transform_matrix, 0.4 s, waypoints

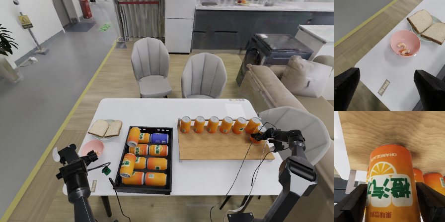R 502 -485 122, 65 24 -72, -36 93 -2, 65. L 241 464 229, 50 43 -75, 65 -76 -1, 83. Camera -82 75 895, 70 0 -71, 1 -100 1
right matrix: -0.669 -0.359 0.651 0.502 -0.269 0.933 0.238 -0.485 -0.693 -0.016 -0.721 0.122; gripper: 0.065
left matrix: 0.577 0.646 0.500 0.241 0.479 -0.763 0.434 0.464 0.661 -0.011 -0.750 0.229; gripper: 0.083

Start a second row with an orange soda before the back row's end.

right matrix: -0.666 -0.361 0.652 0.503 -0.266 0.932 0.245 -0.485 -0.697 -0.010 -0.717 0.114; gripper: 0.024
left matrix: 0.578 0.644 0.501 0.241 0.477 -0.765 0.433 0.464 0.662 -0.011 -0.750 0.229
